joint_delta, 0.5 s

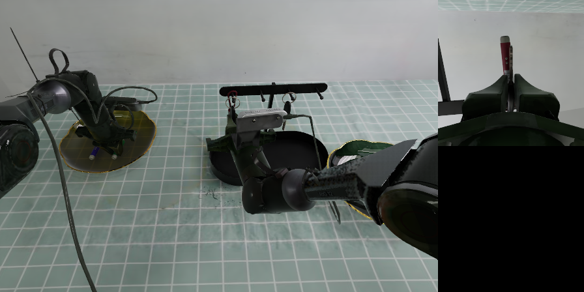R joints 44 125 -66 38 -56 -20, 475 -4 135, 98 21 -6, -21 98 1, 7. L joints 0 133 -106 -4 60 10, 496 298 18, 15 -3 -99, 13 99 -1, 13. Camera 8 23 527, 70 1 -71, 0 -100 -1

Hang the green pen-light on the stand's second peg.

R494500499492506501494 L499501510506488497487
